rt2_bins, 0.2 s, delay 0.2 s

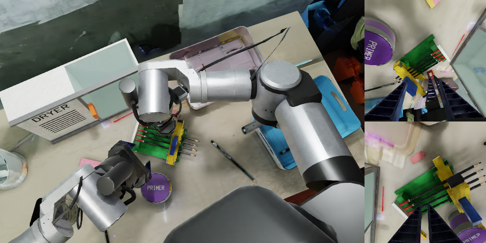R 388 -61 86, 0 0 -100, -98 -21 0, 13. L 334 26 142, 25 -33 -91, 97 15 21, 60. Camera 172 -11 982, 21 -13 -97, -53 -85 0

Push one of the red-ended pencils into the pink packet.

0 128 128 128 128 128 49 224 134 144 123 141 132 102 107
